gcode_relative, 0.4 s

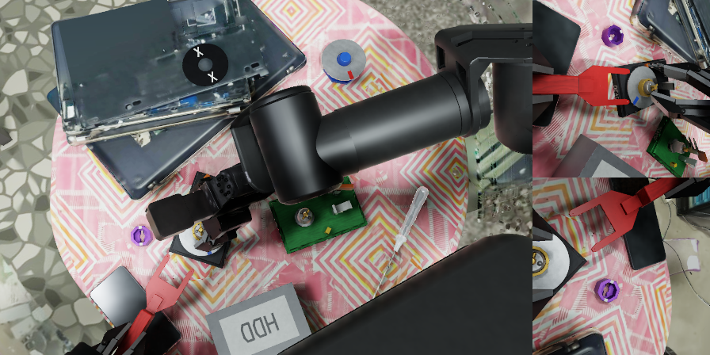R 292 97 80, 1 50 -86, 100 0 1, 47. L 181 258 80, 37 -57 -74, -84 -55 0, 20. Camera 153 42 910, 19 -9 -98, -44 -90 0

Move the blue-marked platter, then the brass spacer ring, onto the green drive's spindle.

T1 G91 G1 X0.4 Y-1.0 Z-14.8 A-0.1 B0.1 C0.0 S45.1
T2 G91 G1 X0.0 Y0.0 Z0.0 A0.0 B0.0 C0.0 S8.7
